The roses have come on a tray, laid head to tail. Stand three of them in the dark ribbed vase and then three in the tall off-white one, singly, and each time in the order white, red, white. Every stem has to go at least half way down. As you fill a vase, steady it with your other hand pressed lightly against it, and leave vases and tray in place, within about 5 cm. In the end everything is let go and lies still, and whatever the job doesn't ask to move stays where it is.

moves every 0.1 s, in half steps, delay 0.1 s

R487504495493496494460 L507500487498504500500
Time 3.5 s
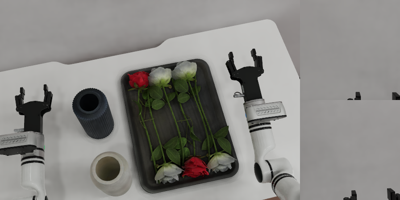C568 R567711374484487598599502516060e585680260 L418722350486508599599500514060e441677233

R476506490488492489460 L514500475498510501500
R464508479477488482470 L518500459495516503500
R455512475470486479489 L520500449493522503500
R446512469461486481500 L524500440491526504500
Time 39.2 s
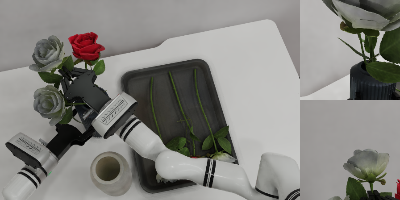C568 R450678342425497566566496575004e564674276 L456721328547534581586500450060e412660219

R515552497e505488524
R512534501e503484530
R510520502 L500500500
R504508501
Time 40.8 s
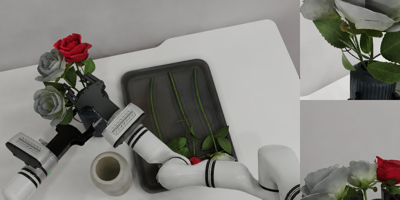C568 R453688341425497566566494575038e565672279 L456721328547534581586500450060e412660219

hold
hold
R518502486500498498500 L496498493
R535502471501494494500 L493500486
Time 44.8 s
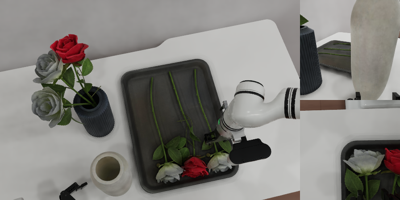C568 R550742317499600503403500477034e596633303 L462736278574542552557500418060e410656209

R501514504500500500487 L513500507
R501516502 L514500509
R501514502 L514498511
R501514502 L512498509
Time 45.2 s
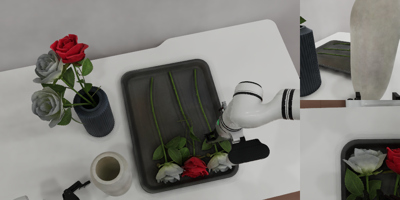C568 R550744317499600503403500477019e595635302 L465737280574542552557500418060e410656209

R501514502 L511498507
R500516500 L511498507
R501516502e504520493 L510498509
R501516502e504522491 L508500508
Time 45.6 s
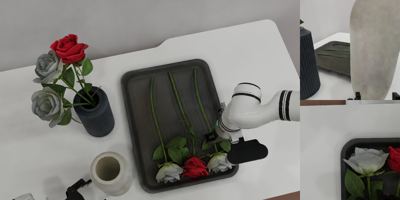C568 R550747318499600503403500476019e594637302 L467736281574542552557500418060e410657210

R502516500 L509498506
R500512500 L507498506
R500512500 L505498505
R500514500 L503500505
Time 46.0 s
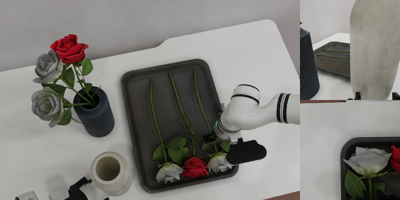C568 R550749318499600503403500477019e594640301 L468736282574542552557500418060e410657210

R502516500 L505500503
R502516500 L505498503
R502518500 L505498503
R500512500 L503498503
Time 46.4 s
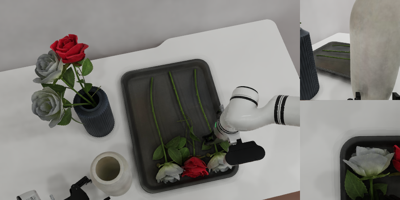C568 R550752318499600503403500477019e593642301 L469736283574542552557500418060e410657210

R500506500 L503500503
L505498505
L503498505
hold
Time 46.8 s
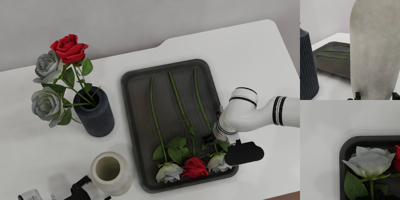C568 R550753318499600503403500477019e593642301 L469736283574542552557500418060e410657211

hold
hold
R502500500500500500482
R500500500500500500482 L502500500
R500500500500500500492
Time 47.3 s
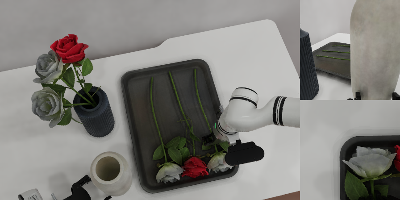C568 R550753318499600503403500477006e593642301 L470736283574542552557500418060e410657211

hold
R498480500 L502500500
R498460500500502502500
R484428496495506505498 L501500502
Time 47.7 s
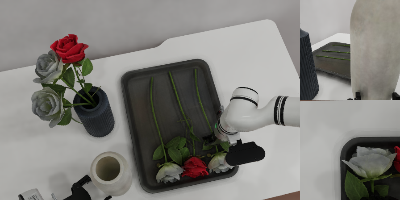C568 R550751318499600502403500477003e594641301 L470736283574542552557500418060e410657211

R475408492488510506498 L501500502
R457388490484514508498
R450378486479516510498 L501500502
R441378482475518511498
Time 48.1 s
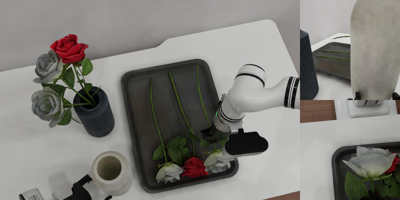C568 R544732315494599492401493486003e595631303 L470736283574542552557500418060e410657211

R441382482473520510498
R437384481473522512498
R435386481473522512498
R433386478473524512498
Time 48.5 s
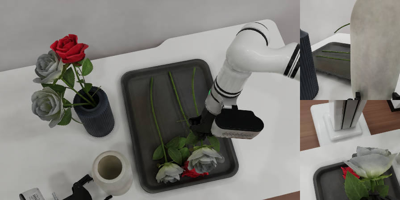C568 R532708310484595473401484504003e590622306 L470736284574542552557500418060e410657211

R432386476473524512498
R432388474473522512498
R430388473472520514498
R428388473472520514498
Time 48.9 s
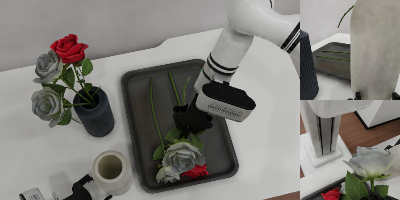C568 R518685305470586458405479525003e585617307 L470736284574542552557500418060e410657211

R429390471471522512498
R427390469470520514498
R427392469472518514498
R425392468472518514498
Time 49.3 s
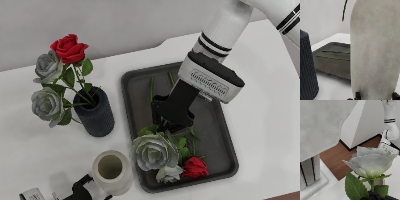C568 R504663299455572447413479545003e579613308 L470736284574542552557500418060e410657211

R423392468472518514498
R421396467470520515498
R418398464470520515498
R416406462470518515498
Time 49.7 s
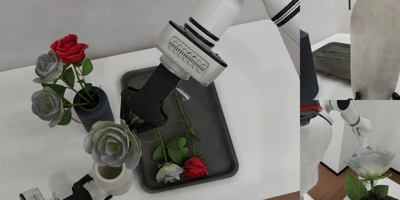C568 R488642293440555442424483562003e575611308 L470736284574542552557500418060e410657211

R413410459469518517498
R420434463470516515498
R432454466472514514498
R451478474479512510498
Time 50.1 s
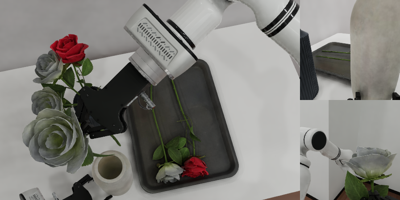C568 R471626286427535441435490575003e573613308 L470736284574542552557500418060e410657211

R468490480486508509498
R484496488493504504498
R497496493e502496500
R500496498
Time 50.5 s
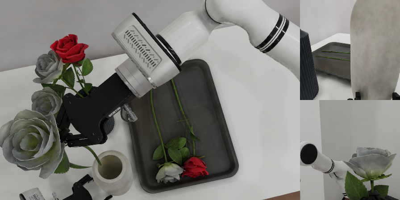C568 R465624283423526442439494579003e574617308 L470736284574542552557500418060e410657211

hold
R499498496
R501498496
hold
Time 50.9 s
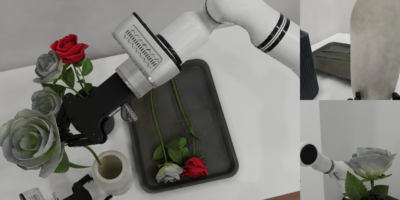C568 R465624283423526442439494579003e575617308 L470736284574542552557500418060e410657211

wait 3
R510506502
R520514503
R518528502
R513536499498500500498
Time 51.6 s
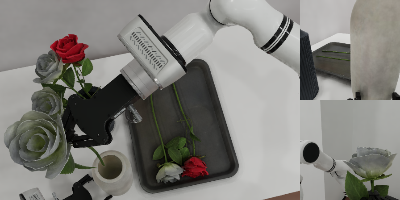C568 R467626283423526442439494579003e576618308 L470736284574542552557500418060e410657211

R509542498
R507546496
R506560491
R505574489
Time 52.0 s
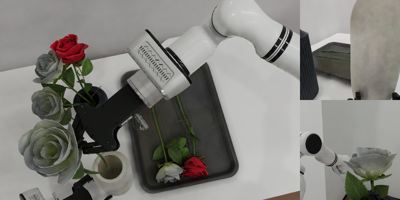C568 R469634282423526442439494579003e579624308 L470736284574542552557500418060e410657211

R503594488496504499498
R503606488
R503614495
R501610502496504499498
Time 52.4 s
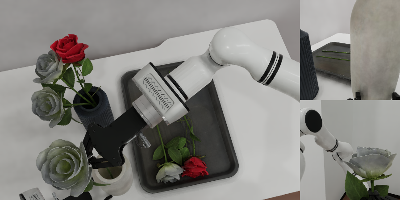C568 R470653280422525443440494580003e582635305 L470736284574542552557500418060e410657211

R501612513496504499498
R500612516
R501598515497504497498
R503584513497504497498
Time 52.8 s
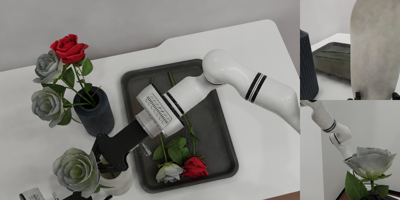C568 R470675282421525444441494581003e579647302 L470736284574542552557500418060e410657211

R506564512
R506554510
R505536505
R503526503
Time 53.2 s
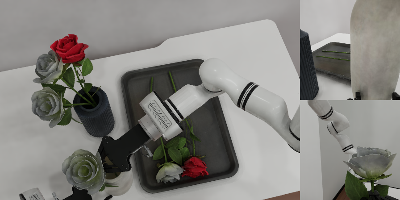C568 R470687285421525445442495581003e576652299 L470736284574542552557500418060e410657211

R502512500
R500506500
hold
hold
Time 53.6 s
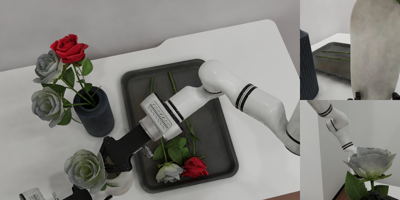C568 R471689285420525445442496581003e575653298 L470736284574542552557500418060e410657211

hold
hold
R502502500500500500536
R502500500500500500536
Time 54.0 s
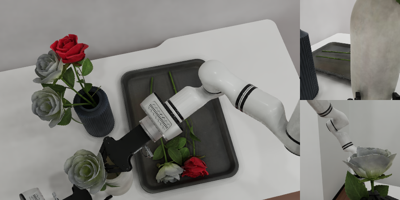C568 R471689285421525445442496581007e575653298 L470736284574542552557500418060e410657211

R502500500500500500527
R502500500500500500509
hold
hold
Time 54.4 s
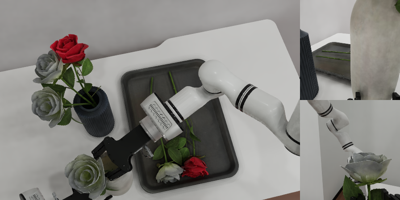C568 R471689285421525444442496581038e575653298 L470736284574542552557500418060e410657211

hold
hold
hold
R520500513
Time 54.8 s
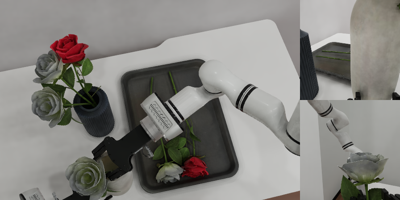C568 R471689285421525445442496581038e575653298 L470736284574542552557500418060e410657211

R539500528502498499500
R567498547510494494500
R586492555516488492500
R592498554528480486500
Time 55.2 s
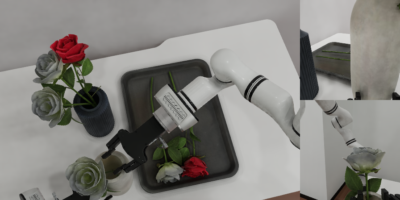C568 R482689291424529442438494578038e577649301 L470736284574542552557500418060e410657211

R591506550535476482500
R581518540539472481500
R574530534539470481500
R565544528539468481500
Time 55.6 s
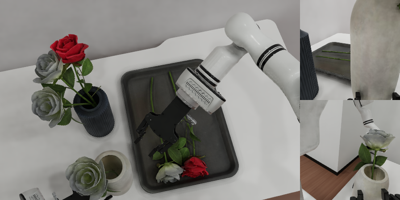C568 R500692300440553440424484563038e576637305 L470736284574542552557500418060e410657211

R559554528541470481500
R556564525541470481500
R554572523541470481500
R553578521539472482500
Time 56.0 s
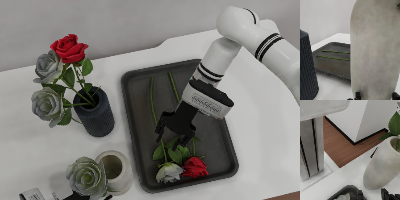C568 R513705305462577448410481538038e576631307 L470736284574542552557500418060e410657211

R551582520539472484500
R551586518541472483500
R550584516541472483500
R550582514541472485500
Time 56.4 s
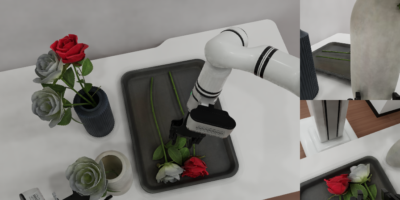C568 R524722310481593468402485514038e580630307 L470736284574542552557500418060e410657211

R550580514542474485500
R539568507536476486500
R529556501529476488500
R515542499522482493500
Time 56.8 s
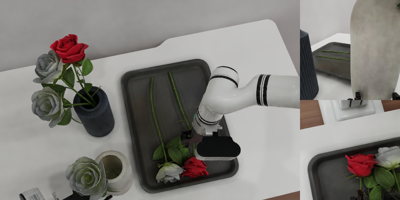C568 R534737313496600494400496495038e582630307 L470736284574542552557500418060e410657211

R505532497514488495500
R499516498507494497500
R495504497e503516497
R494500501e505514497
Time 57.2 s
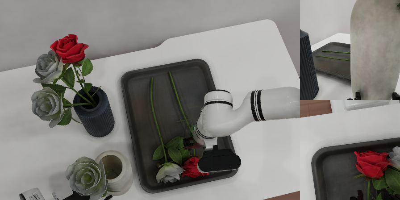C568 R535743313500600503401500488038e580632306 L470736284574542552557500418060e410657211

R497502497
hold
hold
R500506500500500500480
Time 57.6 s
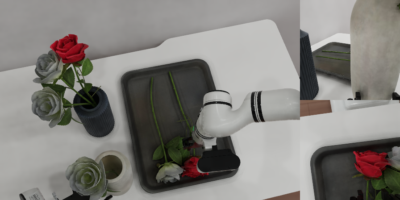C568 R535743313499600503401500487038e581634306 L470736284574542552557500418060e410657211

R500512502500500500480
R501516502500500500487
R501516502e508528492
R502516500e509532490
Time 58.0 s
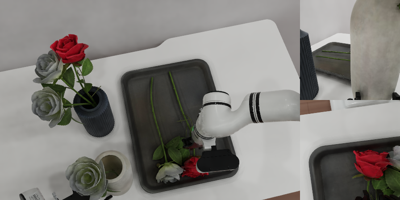C568 R535745313499600503401500487019e581635306 L470736284574542552557500418060e410657211

R500510498
R500510500
R500514502
R500516502
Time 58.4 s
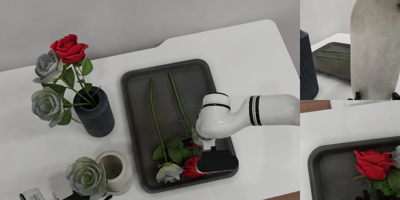C568 R535747313499600503401500487019e581639304 L470736284574542552557500418060e410657211

R500516500
R500516500e504524491
R500512500e506522491
R500510498
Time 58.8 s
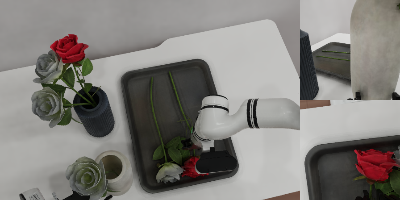C568 R535750314499600503401500487019e581642303 L470736284574542552557500418060e410657211

R500512500
R500516500
R502516500
R502516500
